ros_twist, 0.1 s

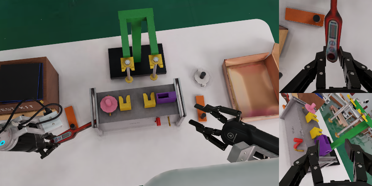R 445 -149 235, 56 79 -23, 66 -26 71, 49. L 429 295 87, 10 -22 -97, -90 -44 1, 24. Camera 253 27 980, 34 -3 -94, -8 -100 0

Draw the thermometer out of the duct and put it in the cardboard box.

right_twist: {linear: {x: -0.085, y: 0.021, z: 0.021}, angular: {x: -0.34, y: -0.99, z: 0.17}}
right_gripper: {position: 0.050}
left_twist: {linear: {x: -0.069, y: 0.142, z: 0.042}, angular: {x: 0.09, y: 0.04, z: 0.05}}
left_gripper: {position: 0.000}
